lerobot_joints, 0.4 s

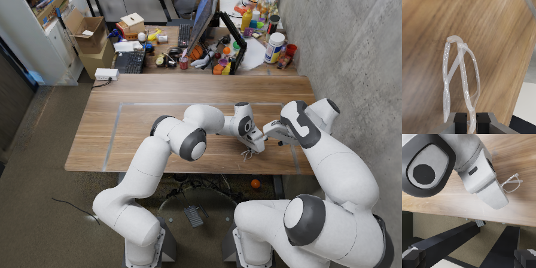R joints 1 -31 -26 -154 16 113 17, 326 -323 296, 0 50 -86, 0 -86 -50, 78. L joints -32 52 -17 -87 -22 128 75, 415 -284 43, -45 -28 -85, -73 -44 53, 8. Camera -185 -1 1176, 53 -1 -85, 0 -100 1
{"right_j1.pos": 1.2, "right_j2.pos": -31.4, "right_j3.pos": -26.3, "right_j4.pos": -153.6, "right_j5.pos": 15.9, "right_j6.pos": 112.8, "right_j7.pos": 17.0, "right_grip.pos": 100, "left_j1.pos": -31.9, "left_j2.pos": 52.4, "left_j3.pos": -17.4, "left_j4.pos": -87.5, "left_j5.pos": -21.5, "left_j6.pos": 127.8, "left_j7.pos": 75.0, "left_grip.pos": 10}

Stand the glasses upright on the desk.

{"right_j1.pos": 1.2, "right_j2.pos": -31.4, "right_j3.pos": -26.3, "right_j4.pos": -153.6, "right_j5.pos": 15.9, "right_j6.pos": 112.8, "right_j7.pos": 17.0, "right_grip.pos": 100, "left_j1.pos": -24.8, "left_j2.pos": 40.2, "left_j3.pos": -19.7, "left_j4.pos": -100.4, "left_j5.pos": -27.4, "left_j6.pos": 128.2, "left_j7.pos": 76.4, "left_grip.pos": 0}
